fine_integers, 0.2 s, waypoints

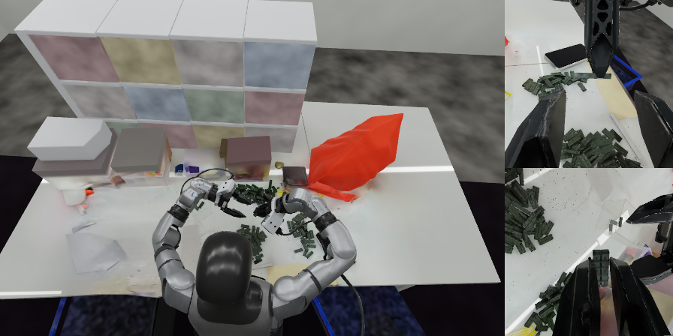R 275 -47 226, 4 68 -73, 29 69 66, 11. L 286 -6 227, -26 -93 -26, -96 22 18, 52. Camera -110 -48 1073, 55 3 -83, 7 -100 1
27502,-4655,22584,-4430,-28191,-11239,1068,28607,-594,22668,12890,-14015,7744,5159

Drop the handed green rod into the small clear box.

27581,-4205,23692,-4199,-28083,-11726,0,28612,-801,23059,12735,-14004,7749,5226
